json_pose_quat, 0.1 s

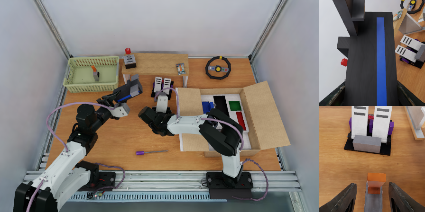R 334 -4 82, 83 -7 -55, -7 -100 3, 37. L 297 167 247, 83 -55 -11, -40 -43 -81, 46. Camera -167 3 961, 50 0 -86, 0 -100 0
{"right": {"position": [0.334, -0.004, 0.082], "rotation": [0.028, 0.879, -0.024, 0.475], "gripper": 0.037}, "left": {"position": [0.297, 0.167, 0.247], "rotation": [0.121, -0.533, 0.520, -0.657], "gripper": 0.046}}

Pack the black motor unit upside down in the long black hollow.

{"right": {"position": [0.300, -0.004, 0.127], "rotation": [0.022, 0.871, -0.043, 0.489], "gripper": 0.038}, "left": {"position": [0.297, 0.167, 0.251], "rotation": [0.121, -0.529, 0.519, -0.660], "gripper": 0.030}}
